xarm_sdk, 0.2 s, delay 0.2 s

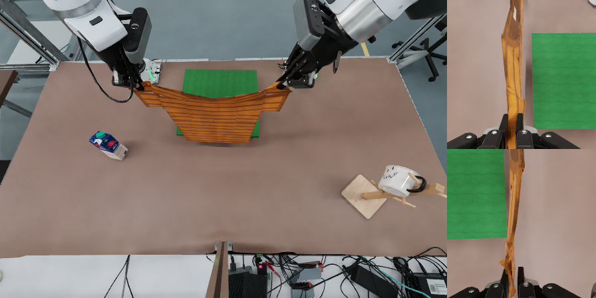R 477 -226 529, 0 3 -100, 100 -3 0, 12. L 492 180 546, -2 -45 -89, -100 3 0, 12. Camera 823 28 932, -34 -2 -94, 0 100 -2
right.set_servo_cartesian([477.2, -226.1, 528.9, 179.9, -1.9, 88.2])
right.set_gripper_position(118)
left.set_servo_cartesian([491.9, 179.6, 546.4, 179.7, -26.7, -91.7])
left.set_gripper_position(113)

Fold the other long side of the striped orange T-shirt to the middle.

right.set_gripper_position(0)
left.set_servo_cartesian([491.9, 178.9, 547.2, 179.7, -26.7, -91.7])
left.set_gripper_position(2)
